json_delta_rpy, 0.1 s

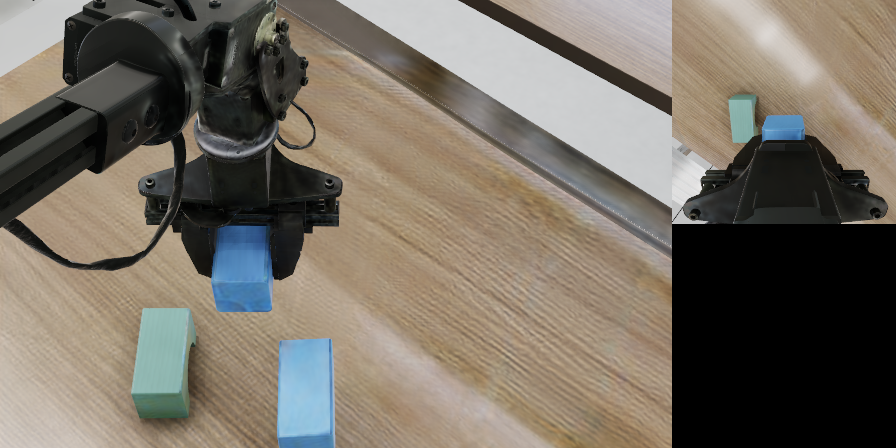R 268 97 121, 0 1 -100, 69 -73 -1, 30. Camera 42 -189 596, 45 43 -78, 69 -72 0

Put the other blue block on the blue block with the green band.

{"arm": {"position": {"x": -4.7, "y": -13.1, "z": 2.5}, "rotation": {"roll": -0.3, "pitch": 0.2, "yaw": 0.5}, "grip": 0.33}}
